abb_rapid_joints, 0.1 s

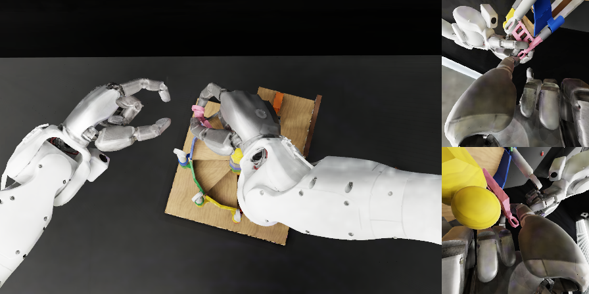R joints 103 -18 -35 95 -44 -50 -29, 487 76 215, 20 66 -72, -93 35 6, 19, tips -47 -80 194, -43 -106 194, -26 -77 96, -8 -80 90, 10 -86 79. L joints 40 -52 43 86 -70 1 22, 483 131 241, 5 -96 -28, 100 6 -1, 29, tips -47 77 194, -46 113 194, -25 79 99, -6 81 93, 14 87 84. Camera 260 33 1030, 20 0 -98, 2 -100 0
T_ROB_R: MoveAbsJ [103.3,-17.8,-35.0,95.3,-43.9,-49.8,-28.5], vmax, fine, tool0;
T_ROB_R: g_MoveTo 19.1;
T_ROB_R: Set_thumb [-46.9,-80.3,194.1];
T_ROB_R: Set_index [-43.2,-105.6,193.7];
T_ROB_R: Set_middle [-26.4,-77.1,95.7];
T_ROB_R: Set_ring [-8.2,-80.0,90.3];
T_ROB_R: Set_little [10.0,-86.2,79.2];
T_ROB_L: MoveAbsJ [39.8,-52.4,42.8,85.8,-69.5,0.8,22.4], vmax, fine, tool0;
T_ROB_L: g_MoveTo 28.8;
T_ROB_L: Set_thumb [-47.5,76.7,193.6];
T_ROB_L: Set_index [-45.7,113.2,194.0];
T_ROB_L: Set_middle [-24.8,79.5,98.5];
T_ROB_L: Set_ring [-5.6,81.1,93.1];
T_ROB_L: Set_little [13.8,86.8,83.6];

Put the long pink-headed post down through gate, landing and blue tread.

T_ROB_R: MoveAbsJ [103.4,-18.3,-34.7,95.4,-43.7,-49.3,-28.2], vmax, fine, tool0;
T_ROB_R: g_MoveTo 24.5;
T_ROB_R: Set_thumb [-47.5,-79.1,194.6];
T_ROB_R: Set_index [-43.7,-106.8,194.2];
T_ROB_R: Set_ring [-8.3,-80.1,90.2];
T_ROB_R: Set_little [9.9,-86.3,79.0];
T_ROB_L: g_MoveTo 30.8;
T_ROB_L: Set_thumb [-47.4,77.0,193.5];
T_ROB_L: Set_index [-45.5,112.6,193.8];
T_ROB_L: Set_middle [-24.8,79.4,98.6];
